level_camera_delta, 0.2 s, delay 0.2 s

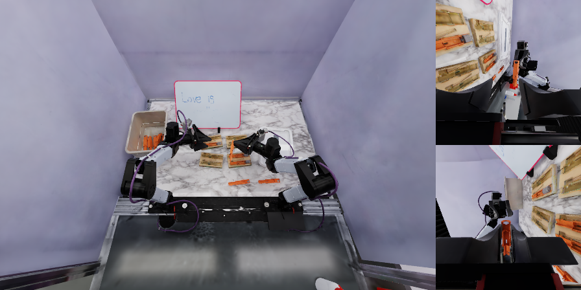R 98 787 461, -81 9 57, 7 100 -6, 21. L -58 786 467, 89 28 35, 29 -96 3, 66. Camera 957, 0 87 49, 100 0 0

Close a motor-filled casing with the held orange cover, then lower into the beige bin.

R500486513505509506479 L576487473498518468501
